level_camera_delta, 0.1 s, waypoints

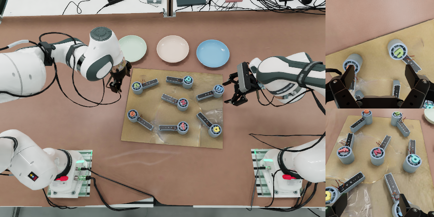R 270 857 378, -62 79 1, 2 0 100, 88. L -212 856 437, 0 100 0, 41 0 91, 89. Camera 1037, -3 94 34, 100 3 0

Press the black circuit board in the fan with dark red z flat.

R500499499501500499501 L502503503500500501500
